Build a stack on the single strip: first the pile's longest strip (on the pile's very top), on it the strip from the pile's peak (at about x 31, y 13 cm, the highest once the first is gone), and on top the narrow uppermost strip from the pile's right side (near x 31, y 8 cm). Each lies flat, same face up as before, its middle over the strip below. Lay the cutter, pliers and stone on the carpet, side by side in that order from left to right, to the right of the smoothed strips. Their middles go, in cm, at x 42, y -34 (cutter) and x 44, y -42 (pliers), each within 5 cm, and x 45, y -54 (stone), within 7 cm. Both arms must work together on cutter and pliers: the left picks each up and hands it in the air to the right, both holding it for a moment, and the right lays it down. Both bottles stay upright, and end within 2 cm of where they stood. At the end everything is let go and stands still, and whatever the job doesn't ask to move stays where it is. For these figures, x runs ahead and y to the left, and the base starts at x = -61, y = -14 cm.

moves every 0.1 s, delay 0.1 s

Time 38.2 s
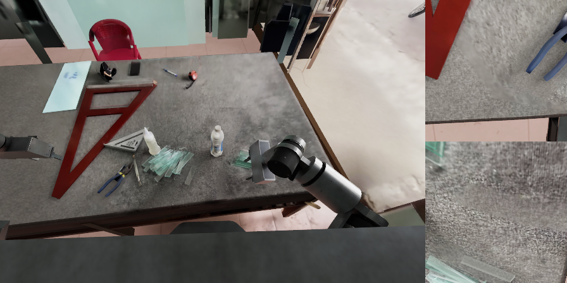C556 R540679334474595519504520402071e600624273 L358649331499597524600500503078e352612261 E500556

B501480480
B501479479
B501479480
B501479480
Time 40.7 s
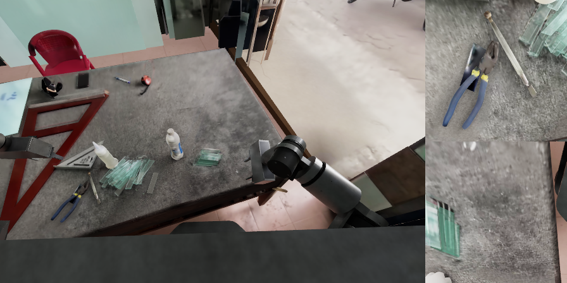C556 R540680333474595519504520402071e599625271 L357651329500597524600500503076e352614257 E500556

L494529486501506499500
L492539480502509499500
L490548475503511500500
L489554472503512499500
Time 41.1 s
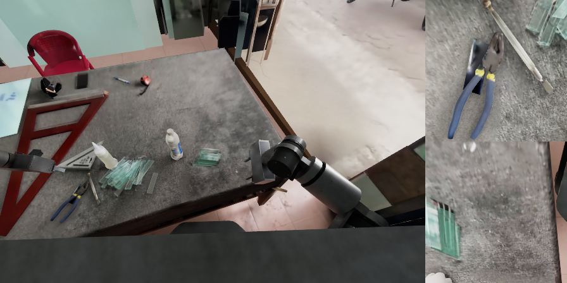C556 R540680333474595519504520402071e599625271 L355664322503596528600499490073e352618243 E500556

L489555470502512499500
L489554471502512499500
L490549474502511499500
L491544476503510499500
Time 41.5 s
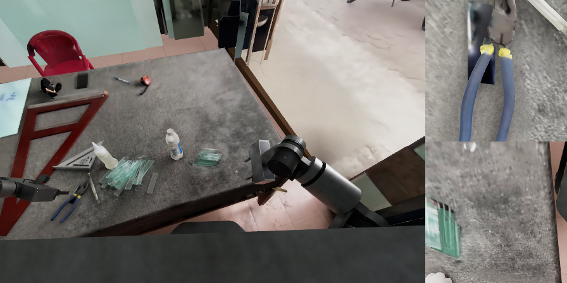C556 R540680333474595519504520402071e599625271 L350687311510595531596500471073e353620225 E500556

L494531483502507499500
L496520489501504499500
L498509496
L499502499
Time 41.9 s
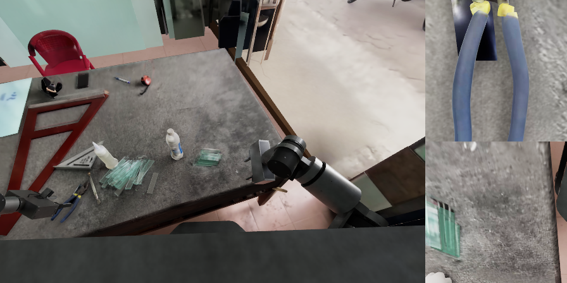C556 R540680333474595519504520402071e599625271 L348699304514594532592500461073e353619219 E500556

hold
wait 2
L500504500
L500507501
L500513501500499500500
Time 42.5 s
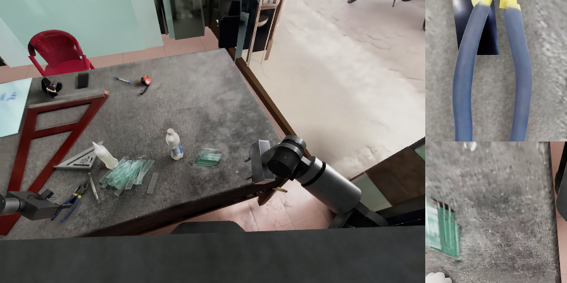C556 R540680333474595519504520402071e599625271 L347700304514594532592500461073e354619219 E500556

L500518501
L500518501
L499518501
L500516501
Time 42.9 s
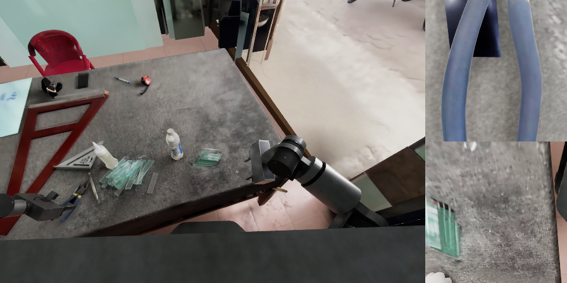C556 R540680333474595519504520402071e599625271 L347708304514594532593500462073e355621221 E500556

L501514500
L500508500
hold
hold
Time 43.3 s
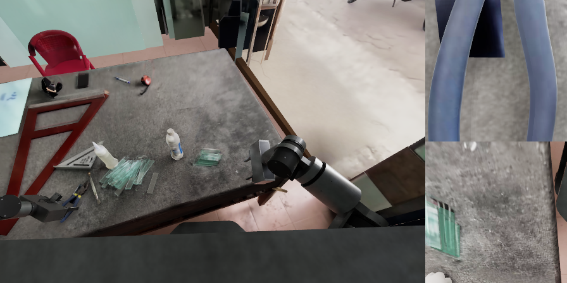C556 R540680333474595519504520402071e599625271 L347712304514594532593500462073e356622222 E500556

hold
L500500500500499500460
L500500500500499500460
L501501500500500500460
